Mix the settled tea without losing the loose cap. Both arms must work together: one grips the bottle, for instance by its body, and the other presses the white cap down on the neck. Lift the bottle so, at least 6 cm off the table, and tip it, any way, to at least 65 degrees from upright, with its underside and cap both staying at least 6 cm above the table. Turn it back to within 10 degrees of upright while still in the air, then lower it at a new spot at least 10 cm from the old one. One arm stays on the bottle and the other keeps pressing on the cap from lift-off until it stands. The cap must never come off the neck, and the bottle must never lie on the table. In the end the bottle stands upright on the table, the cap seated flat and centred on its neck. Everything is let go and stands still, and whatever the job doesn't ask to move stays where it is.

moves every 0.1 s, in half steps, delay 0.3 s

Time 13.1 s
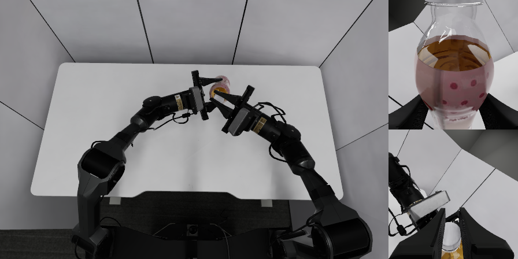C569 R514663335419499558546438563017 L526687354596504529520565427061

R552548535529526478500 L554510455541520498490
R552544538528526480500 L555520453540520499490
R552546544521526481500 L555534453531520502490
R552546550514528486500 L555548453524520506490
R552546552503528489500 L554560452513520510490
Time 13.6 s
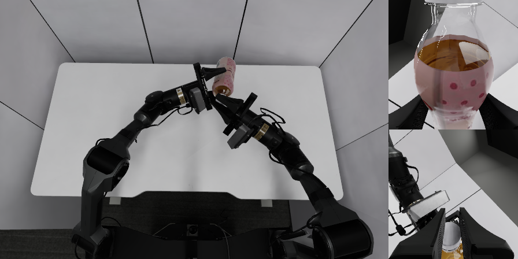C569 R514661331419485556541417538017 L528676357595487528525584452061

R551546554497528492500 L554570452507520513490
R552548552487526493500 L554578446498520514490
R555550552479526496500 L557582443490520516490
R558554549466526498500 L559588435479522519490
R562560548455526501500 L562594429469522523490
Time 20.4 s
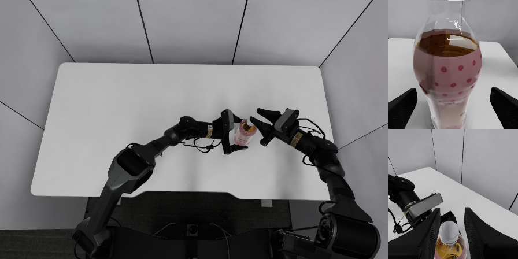C569 R549692332428526564566501575041 L548729329593537500501497400099

R508494483504502501519 L468480508504494498500
R505496483503502500505 L469482506504494498500
R504498484 L472484506504494498500
R504496487503502500500 L475486506504494498500
R503498489 L476486508506496500500
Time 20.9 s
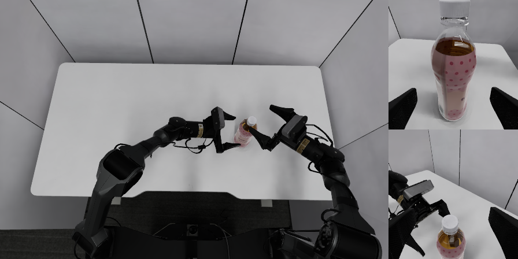C569 R553690329429523566569502573098 L540724330593537505507497400099

R503498489 L476486508506496500500
R503498489504500498500 L476486508504496498500
R500498489 L482490508
R498500490 L487492507
R497500492 L492494506
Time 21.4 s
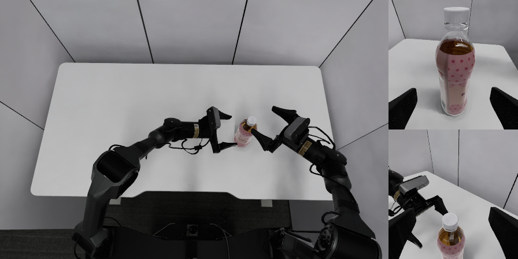C569 R554689328430522568570502572098 L536722330593537508510498400099

R498500493 L493494504
R498500493 L493494504
R498498496 L493494504
L496496502
hold
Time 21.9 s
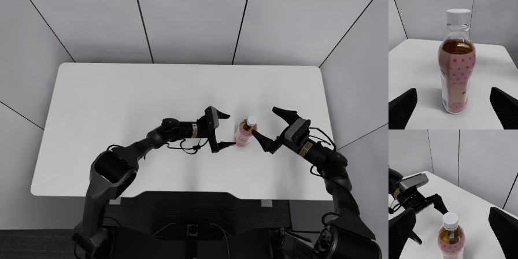C569 R554689327430522568569501572098 L535722331593537509511499401099

hold
hold
hold
hold
hold
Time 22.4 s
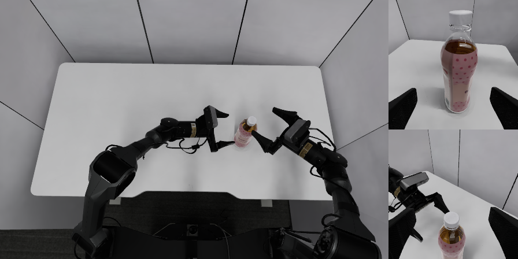C569 R554689326430522568569500572098 L534721332593536510511500401099

hold
hold
hold
hold
hold
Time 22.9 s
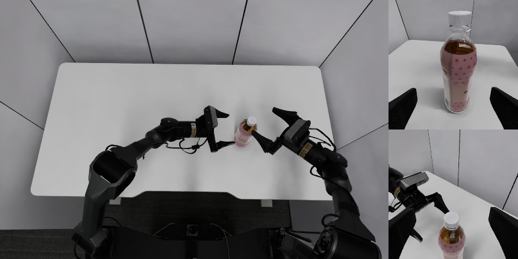C569 R554689326430522568569500572098 L534721331593536510511500401099

hold
hold
hold
hold
hold
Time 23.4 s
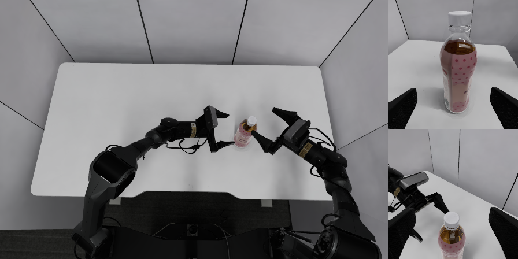C569 R554689326430522568569500572098 L534721331593536510511500401099

done
